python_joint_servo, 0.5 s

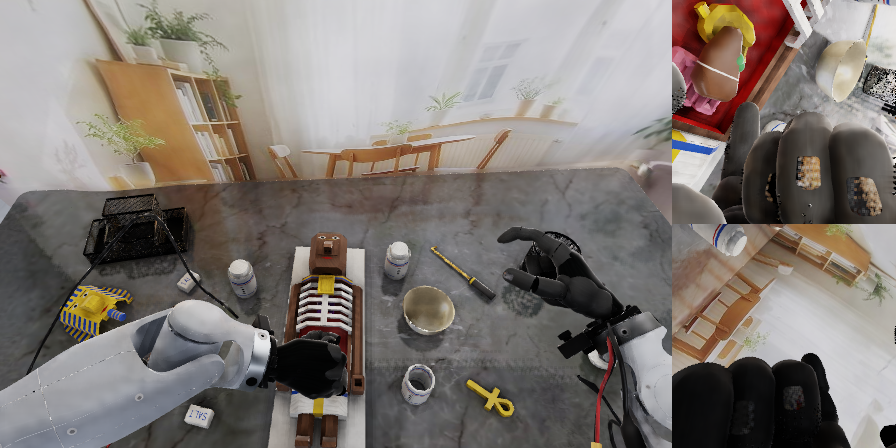R joints -108 -55 99 -96 1 -26 11, 437 -269 229, 24 97 7, -97 23 13, 58, tips -35 -112 221, -17 -182 209, -6 -114 116, 1 -118 100, 4 -112 83. L joints 59 -47 -24 -99 126 -27 29, 355 9 66, 35 0 -94, -1 -100 0, 41, tips -23 140 199, -12 187 191, -14 134 98, -5 130 90, 3 129 80. Camera 98 -12 714, 66 -1 -75, -1 -100 0
right.servo_j([-1.882, -0.956, 1.725, -1.668, 0.021, -0.458, 0.197])
right.gripper.move(0.058)
right.move_thumb(-0.035, -0.112, 0.221)
right.move_index(-0.017, -0.182, 0.209)
right.move_middle(-0.006, -0.114, 0.116)
right.move_ring(0.001, -0.118, 0.100)
right.move_little(0.004, -0.112, 0.083)
left.servo_j([1.029, -0.820, -0.413, -1.732, 2.203, -0.476, 0.514])
left.gripper.move(0.041)
left.move_thumb(-0.023, 0.140, 0.199)
left.move_index(-0.012, 0.187, 0.191)
left.move_middle(-0.014, 0.134, 0.098)
left.move_ring(-0.005, 0.130, 0.090)
left.move_little(0.003, 0.129, 0.080)

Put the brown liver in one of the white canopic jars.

right.gripper.move(0.060)
right.move_thumb(-0.034, -0.112, 0.221)
left.servo_j([1.036, -0.833, -0.408, -1.707, 2.214, -0.460, 0.518])
left.move_middle(-0.013, 0.134, 0.098)
